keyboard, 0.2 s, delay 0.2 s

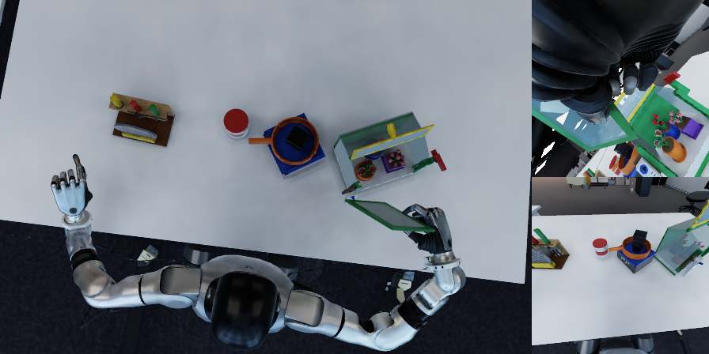R 290 1212 95, -85 37 38, -25 35 -90, 6, tips -8 -88 129, -10 -106 128, 0 -81 80, 14 -82 76, 29 -85 72. L -445 1323 224, -9 26 96, 10 -96 26, 53, tips -11 59 137, -13 125 133, -1 80 80, 14 84 74, 31 84 74. Camera 1461, 0 99 15, 100 0 0

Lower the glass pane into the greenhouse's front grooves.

R> d2 r3 w18 i1 l14 x6 L> x1
